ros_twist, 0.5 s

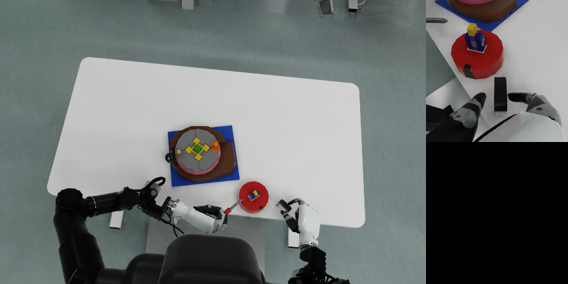R 281 -270 55, 46 58 -67, 78 -63 -2, 28, tips 13 126 188, 16 174 205, -4 127 155, -24 136 149, -45 144 144. L 239 -65 79, 25 -73 -64, -64 -62 45, 13, tips 16 112 199, 12 161 213, 23 124 157, 41 135 149, 59 146 140. Camera 66 -23 1223, 34 1 -94, 9 -100 2

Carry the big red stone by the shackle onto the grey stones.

right_twist: {linear: {x: 0.006, y: 0.007, z: -0.009}, angular: {x: 0.00, y: 0.00, z: 0.00}}
right_gripper: {position: 0.027}
right_thumb: {thumb_x: 0.000, thumb_y: 0.000, thumb_z: 0.000}
right_index: {index_x: 0.000, index_y: 0.000, index_z: 0.000}
right_middle: {middle_x: 0.000, middle_y: 0.000, middle_z: 0.000}
right_ring: {ring_x: 0.000, ring_y: 0.000, ring_z: 0.000}
right_little: {little_x: 0.000, little_y: 0.000, little_z: 0.000}
left_twist: {linear: {x: 0.000, y: 0.000, z: 0.000}, angular: {x: 0.00, y: 0.00, z: 0.00}}
left_gripper: {position: 0.000}
left_thumb: {thumb_x: 0.000, thumb_y: 0.000, thumb_z: 0.000}
left_index: {index_x: 0.000, index_y: 0.000, index_z: 0.000}
left_middle: {middle_x: 0.000, middle_y: 0.000, middle_z: 0.000}
left_ring: {ring_x: 0.000, ring_y: 0.000, ring_z: 0.000}
left_little: {little_x: 0.000, little_y: 0.000, little_z: 0.000}
